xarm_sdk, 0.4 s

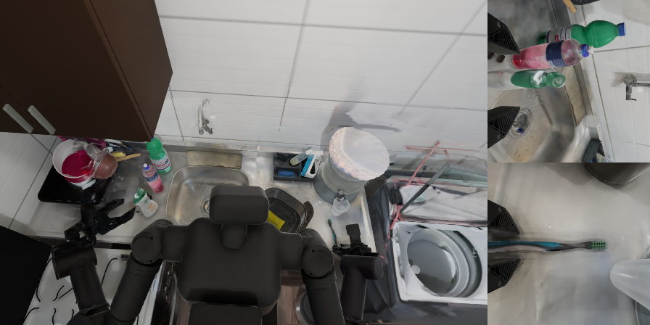R 162 -484 157, 38 7 -92, 21 -98 1, 30. L 227 481 344, 76 -44 -47, -50 -86 0, 66. Camera -188 -29 1452, 52 2 -85, 7 -100 2
right.set_servo_cartesian([162.3, -484.0, 156.5, 179.6, -23.0, 12.0])
right.set_gripper_position(247)
left.set_servo_cartesian([227.4, 480.9, 344.0, -179.9, -62.1, -30.4])
left.set_gripper_position(542)

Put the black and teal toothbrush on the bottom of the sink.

right.set_servo_cartesian([163.0, -483.6, 157.6, 179.7, -23.3, 12.0])
right.set_gripper_position(0)
left.set_servo_cartesian([227.7, 480.9, 344.0, -179.8, -62.1, -30.5])
left.set_gripper_position(543)
